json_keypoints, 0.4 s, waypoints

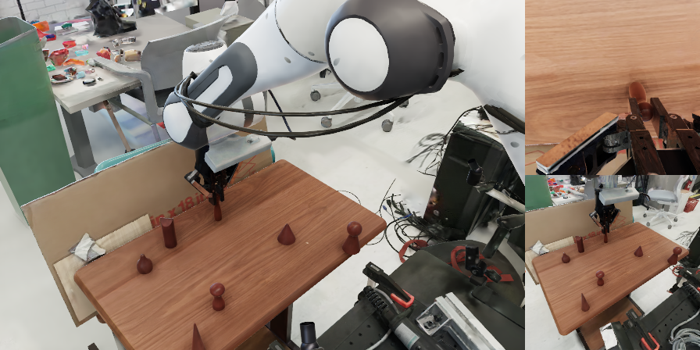R 690 19 65, -1 0 -100, 1 100 0, 17. Camera 25 443 713, 61 -51 -60, -64 -77 0
{"arm": {"points": [691.1, 19.2, 185.1, 690.4, 0.9, 65.1, 690.6, 37.8, 65.1]}}

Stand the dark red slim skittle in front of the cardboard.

{"arm": {"points": [690.1, 19.8, 185.1, 689.4, -13.1, 65.3, 689.8, 51.6, 65.0]}}
